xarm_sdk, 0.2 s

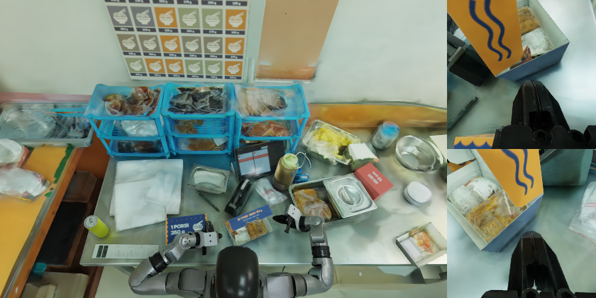R 282 -166 51, 27 82 -50, 93 -36 -8, 0. L 193 61 61, 31 -76 -57, -93 -12 -34, 0. Camera -124 37 1131, 57 3 -82, 5 -100 1
right.set_servo_cartesian([281.6, -166.3, 51.2, -170.7, -59.3, 61.0])
right.set_gripper_position(0)
left.set_servo_cartesian([192.8, 61.1, 61.3, -149.1, -48.2, -106.9])
left.set_gripper_position(0)

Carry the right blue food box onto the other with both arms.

right.set_servo_cartesian([283.0, -164.8, 54.9, -171.4, -59.9, 61.7])
left.set_servo_cartesian([193.3, 61.2, 60.2, -149.2, -47.8, -107.0])
